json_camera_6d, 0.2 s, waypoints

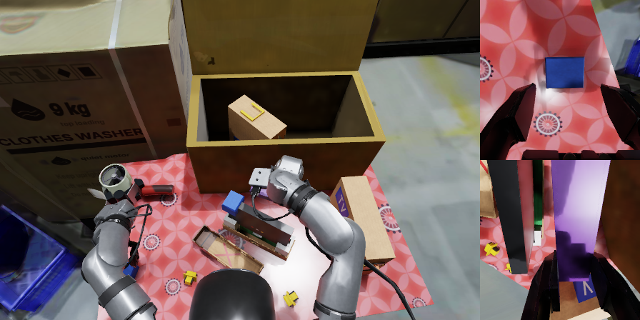R 119 101 779, 9 45 89, 35 -85 40, 31. L -327 281 814, -8 79 60, -97 -21 15, 70. Camera 899, 0 -55 -83
{"right": {"position": [0.119, 0.101, 0.779], "rotation": [-0.934, -0.274, 0.228, 0.346, -0.851, 0.396], "gripper": 0.031}, "left": {"position": [-0.327, 0.281, 0.814], "rotation": [-0.242, 0.573, -0.783, -0.967, -0.206, 0.149], "gripper": 0.070}}

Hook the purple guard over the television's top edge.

{"right": {"position": [0.108, 0.110, 0.770], "rotation": [-0.878, -0.386, 0.283, 0.471, -0.798, 0.376], "gripper": 0.000}, "left": {"position": [-0.328, 0.281, 0.814], "rotation": [-0.242, 0.573, -0.783, -0.967, -0.205, 0.148], "gripper": 0.071}}
